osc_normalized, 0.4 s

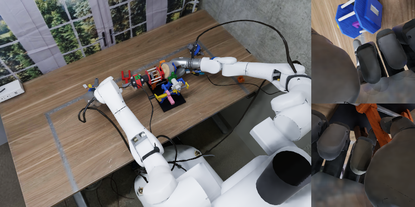R 589 -176 65, 6 51 -86, -99 12 0, 10, tips -53 -144 231, -52 -162 232, -24 -130 145, -1 -129 144, 15 -131 138. L 709 195 107, 65 -53 -55, -11 65 -76, 78, tips -67 124 222, -69 217 221, -26 152 124, -7 162 127, 13 158 114. Camera -15 290 1093, 42 -27 -87, -54 -84 0

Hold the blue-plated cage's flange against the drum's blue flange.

[-0.002, -0.069, 0.000, -0.004, -0.004, -0.096, 1.00, 0.000, 0.000, 0.000, 0.000, 0.000, 0.000, 0.000, 0.000, 0.000, 0.000, 0.000, 0.000, 0.000, 0.000, 0.000, 0.020, 0.058, -0.192, 0.060, 0.054, 0.007, -0.70, 0.000, 0.000, 0.000, 0.000, 0.000, 0.000, 0.000, 0.000, 0.000, 0.000, 0.000, 0.000, 0.000, 0.000, 0.000]
